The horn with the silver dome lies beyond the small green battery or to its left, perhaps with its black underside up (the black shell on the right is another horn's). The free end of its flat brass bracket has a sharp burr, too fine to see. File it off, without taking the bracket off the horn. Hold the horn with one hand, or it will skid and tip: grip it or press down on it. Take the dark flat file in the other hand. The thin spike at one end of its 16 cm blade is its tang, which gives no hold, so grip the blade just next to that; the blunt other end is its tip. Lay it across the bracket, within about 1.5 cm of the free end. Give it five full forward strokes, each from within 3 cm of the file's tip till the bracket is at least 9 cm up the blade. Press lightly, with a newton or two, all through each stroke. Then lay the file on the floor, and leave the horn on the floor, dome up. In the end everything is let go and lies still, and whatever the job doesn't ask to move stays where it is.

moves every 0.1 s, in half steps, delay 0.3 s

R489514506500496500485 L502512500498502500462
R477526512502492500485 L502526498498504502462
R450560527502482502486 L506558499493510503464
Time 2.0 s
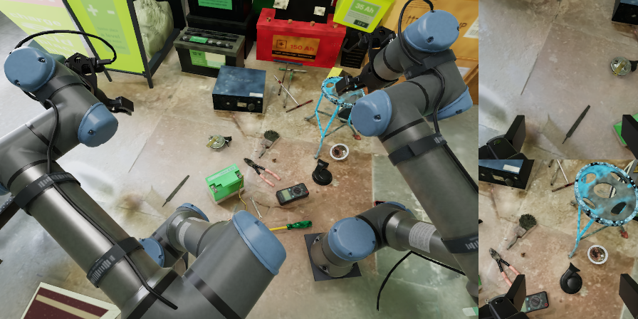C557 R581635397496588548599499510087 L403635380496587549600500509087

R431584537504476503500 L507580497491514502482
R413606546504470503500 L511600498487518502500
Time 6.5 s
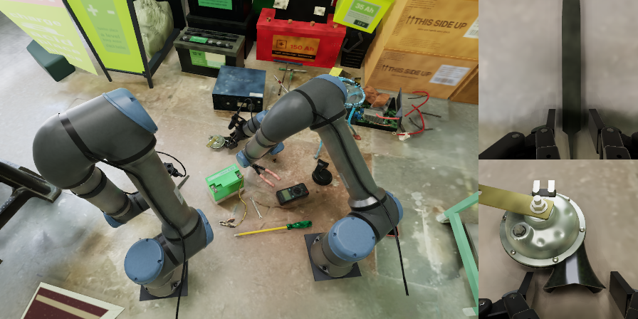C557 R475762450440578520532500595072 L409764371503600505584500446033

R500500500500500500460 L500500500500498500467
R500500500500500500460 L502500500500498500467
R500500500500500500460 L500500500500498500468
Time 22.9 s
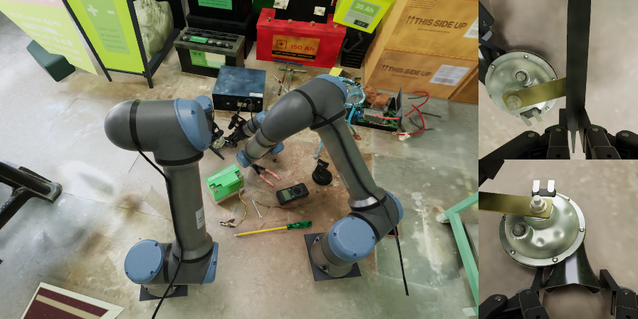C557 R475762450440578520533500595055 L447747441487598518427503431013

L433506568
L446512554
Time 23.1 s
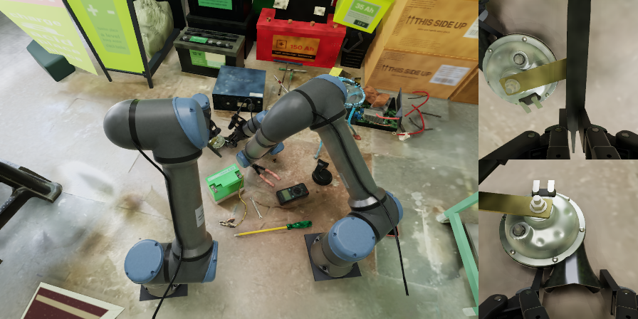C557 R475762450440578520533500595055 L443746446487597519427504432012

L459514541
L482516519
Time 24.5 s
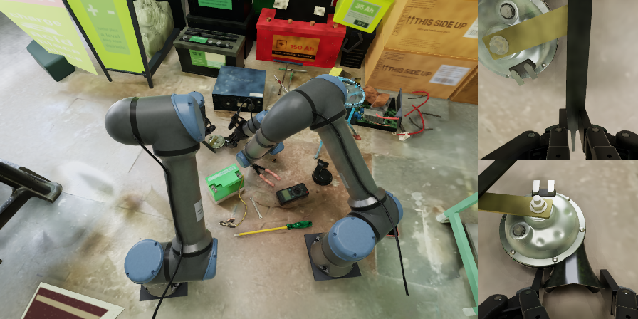C557 R475762450440578520533500595055 L440750449485597520427503432013

L531500468502500502490
L524500472
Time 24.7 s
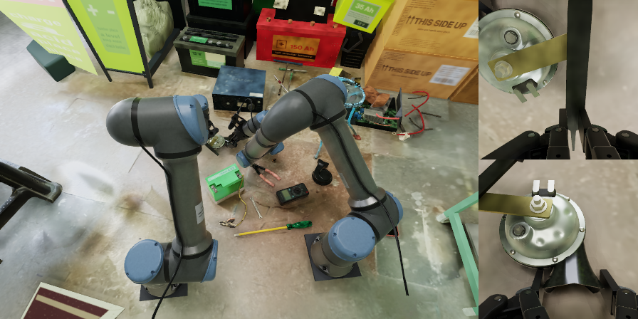C557 R475762450440578520533500595055 L443750445485597521427504432013

L521500478
L513496486
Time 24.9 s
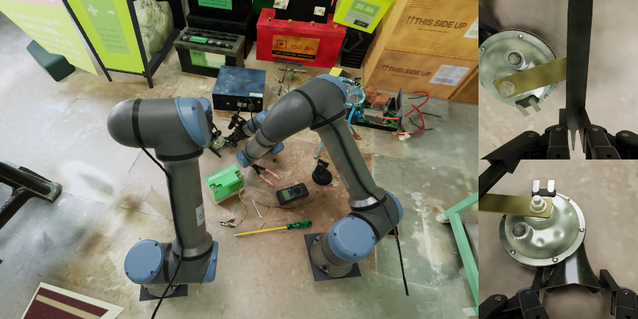C557 R475762450440578520533500595055 L446750442485596521427503432013

L510492490
L505488495
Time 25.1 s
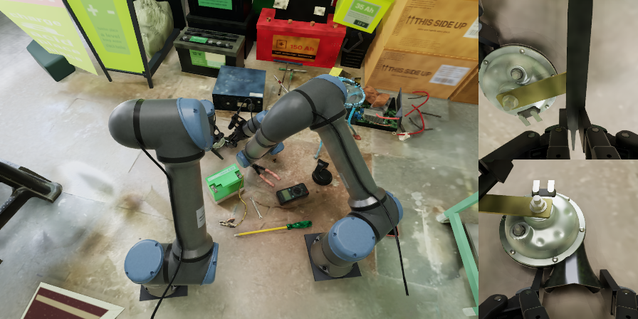C557 R475762450440578520533500595055 L448750440484596522427503432012

L503486496
L500490500
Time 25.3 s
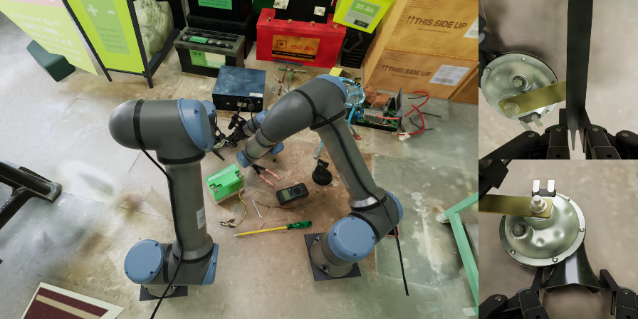C557 R475762450440578520533500595055 L449749440484596522427503432012

L500496502
hold
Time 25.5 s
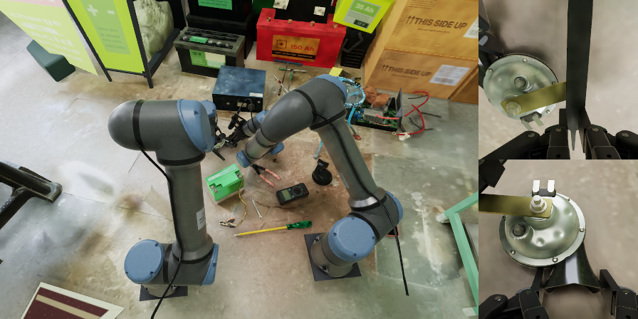C557 R475762450440578520533500595055 L450748439484596522427503432012

hold
hold
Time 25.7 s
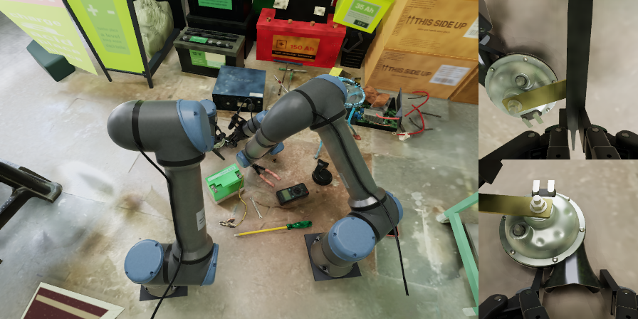C557 R475762450440578520533500595055 L450747439484596522427503432012

hold
L492492500
L484484499
L462482498500502502490
L445490497500504502490
L425516499499506504490
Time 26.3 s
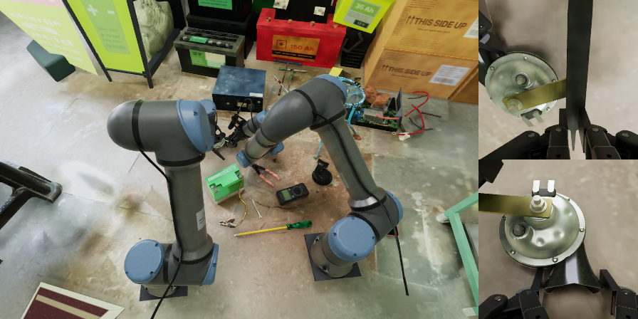C557 R475762450440578520533500595055 L448746439484596522427503432012

L419536498497506505490
L437556498497506505490
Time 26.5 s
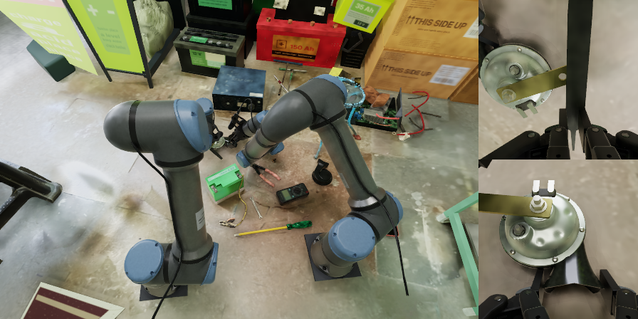C557 R475762450440578520533500595055 L445745439483596522426503432013

L458560498
L484560499
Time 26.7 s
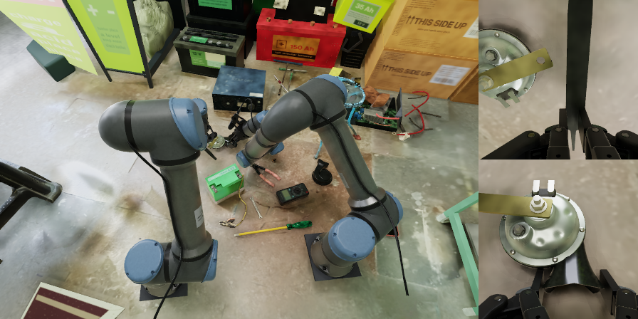C557 R475762450440578520533500595055 L438747439483596522425502434013

L492556498
L501544496
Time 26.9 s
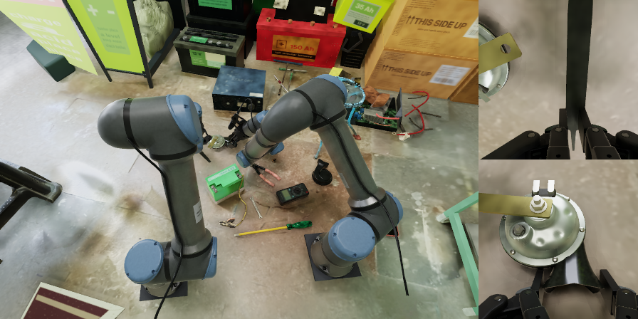C557 R475762450440578520533500595055 L432753439481596522424500435012

L500534498
L502520498
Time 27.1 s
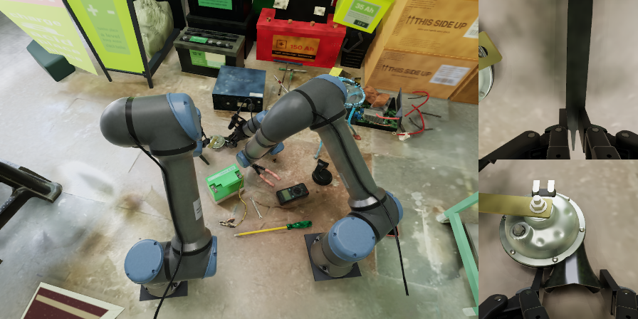C557 R475762450440578520533500595055 L431758439481596522424499435012

L502512498
hold
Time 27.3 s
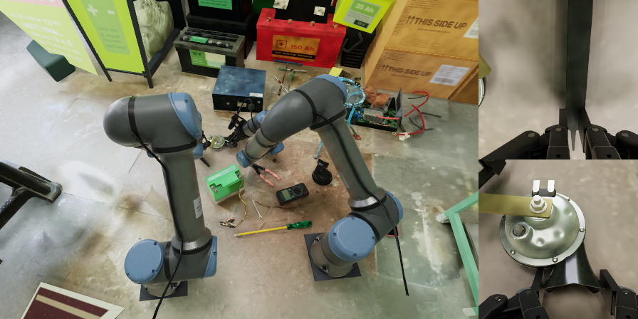C557 R475762450440578520533500595055 L431761439481596522424499435012

hold
hold
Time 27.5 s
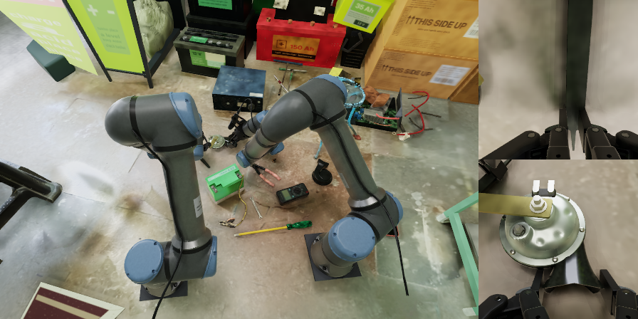C557 R475762450440578520533500595055 L431763439481596521424499435012

hold
R500500500500500500523 L500502498500500500520
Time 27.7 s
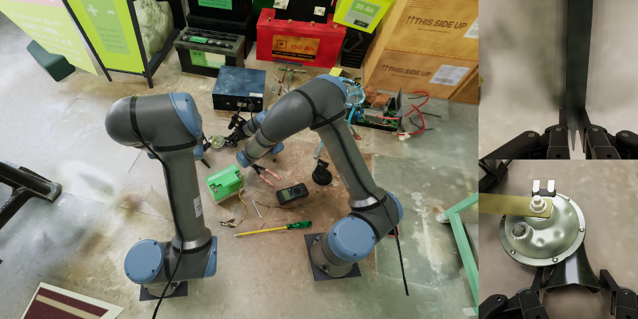C557 R475762450440578520533500595055 L431763439481596521424499435012

R500500500500500500523 L500502500500500500520
R500500500500500500523 L500500500500500500520
R500500500500500500518 L500500500500500500510
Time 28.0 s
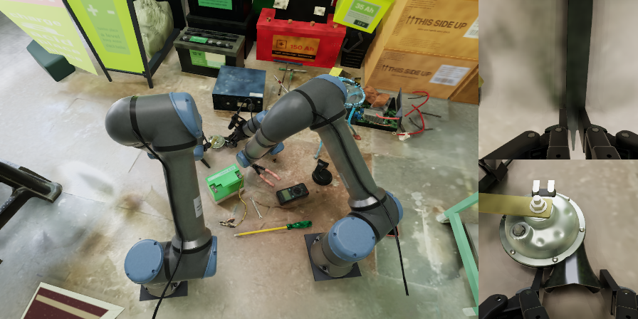C557 R475762450440578520533500595055 L431763439481596521424499435012

R504494499500500500505 L500492500
R509488496 L500486502
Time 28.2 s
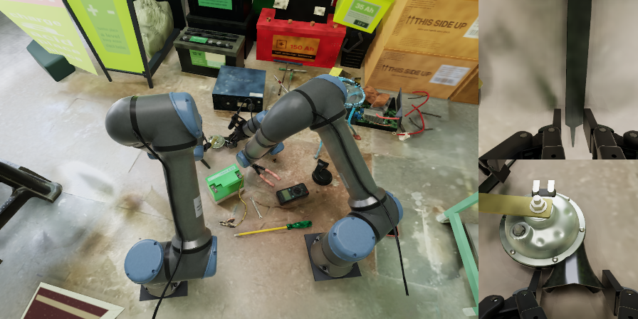C557 R475762450440578520533500595072 L431763439481596521424499435033

R520466494 L500458500
R528446493 L500436500
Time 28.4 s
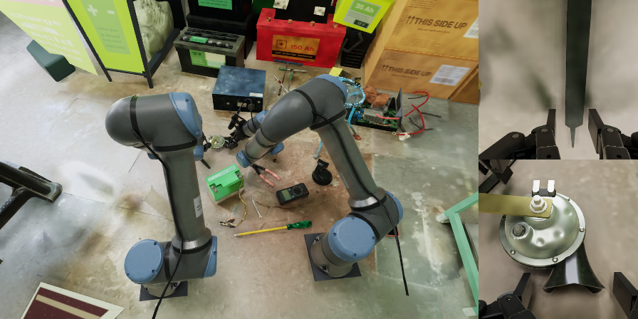C557 R475762450440578520533500595077 L431763439481596521424499435032

R528418493 L500406500
R522402492 L500396500
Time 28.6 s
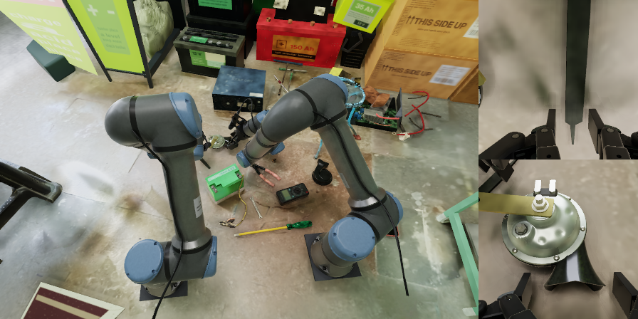C557 R476761449440578520532500595077 L431761439481596521424499435032

R513416496 L500412502
R511442498 L499438504
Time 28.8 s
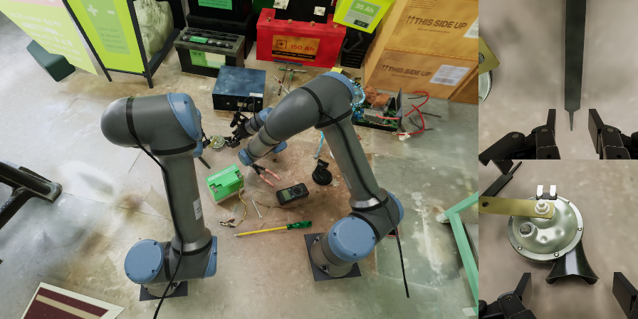C557 R479754448440578520532500595077 L431753439481596521424499435032

R506476501 L500474502
R504488501 L500486502
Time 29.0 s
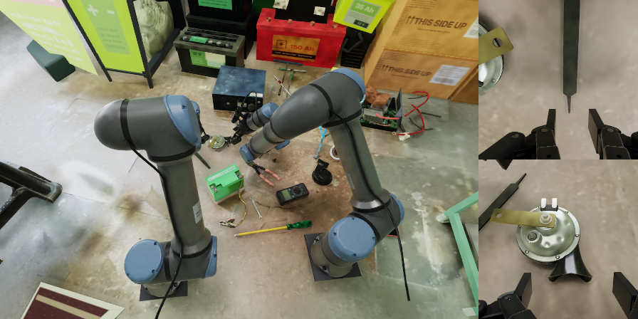C557 R480745448440578520532500595077 L431744439481596521424499435032

hold
hold
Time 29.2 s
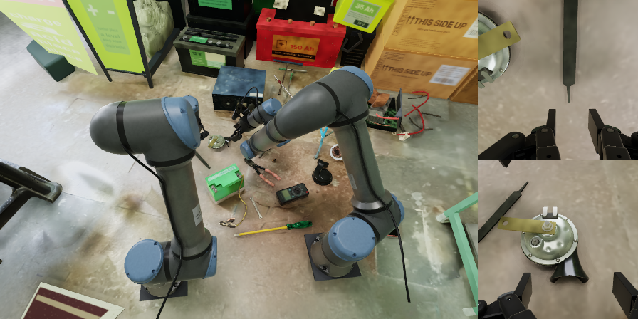C557 R481742448440578520532500595077 L431741439481596521424499435032

hold
hold
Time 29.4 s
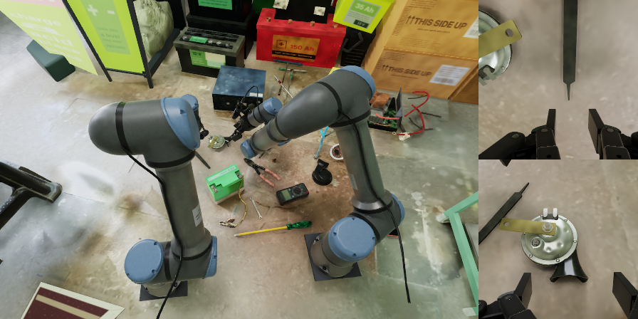C557 R481742448440578520532500595077 L431741439481596521424499435032

hold
hold
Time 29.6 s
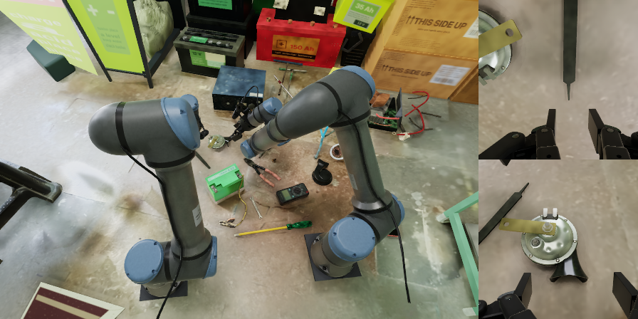C557 R481742448440578520532500595077 L431740439481596521424499435032

hold
hold
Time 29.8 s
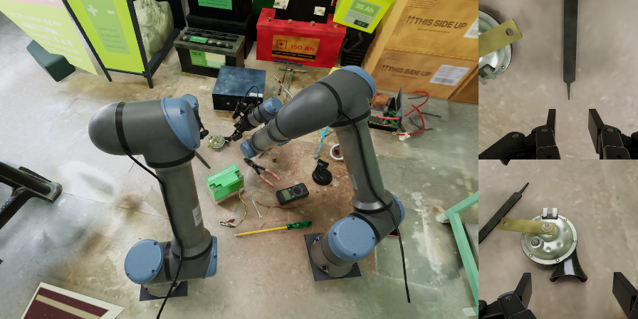C557 R481742448440578520532500595077 L431740439481596521424499435032

hold
hold
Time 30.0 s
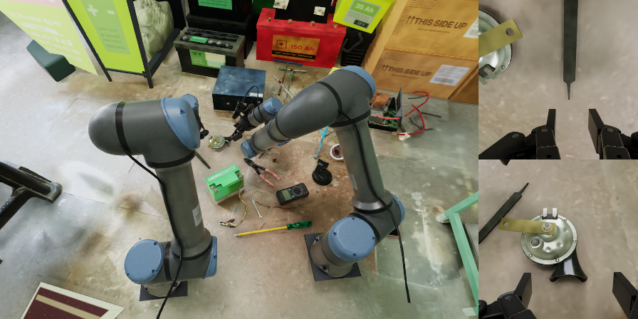C557 R481742448440578520533500595077 L431740439481596521424500435032

hold
hold
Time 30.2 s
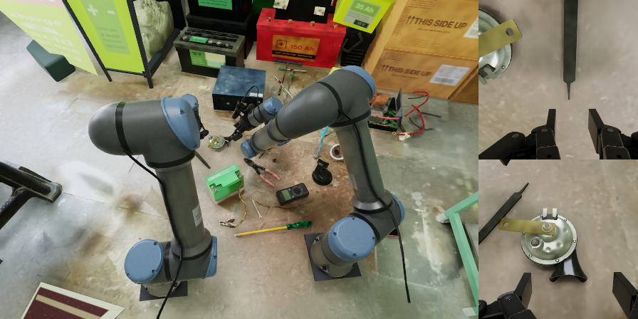C557 R481742448440578520533500595077 L431740439481596521424499435032

hold
hold
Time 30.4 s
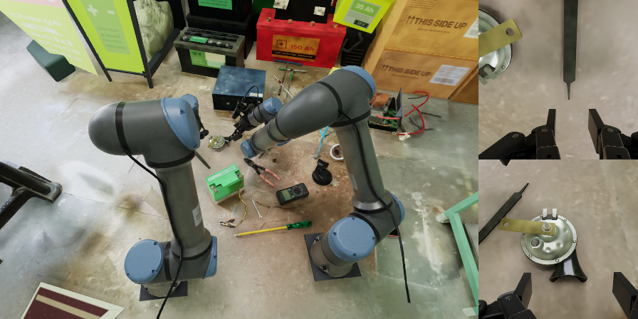C557 R481742448440578520533500595077 L431740439481596521424499435032

done
